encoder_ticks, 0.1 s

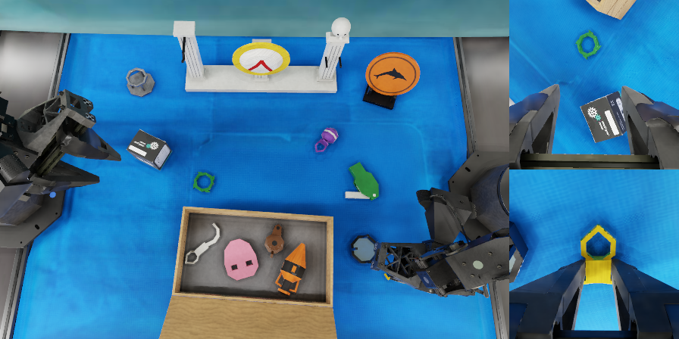R joints 31 -4 53 1 41 135, -124 -268 13, 0 -1 -100, -26 -97 1, 17. L joints 13 -45 51 -18 52 77, 2 219 206, -11 -58 -81, -56 71 -43, 44. Camera -137 -2 687, 28 1 -96, 2 -100 -1
2405,2008,2657,2064,2511,3585,17,2193,1532,2634,1846,2637,2924,44

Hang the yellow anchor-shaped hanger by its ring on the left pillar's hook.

2403,2001,2655,2062,2518,3587,0,2197,1526,2631,1847,2643,2923,44
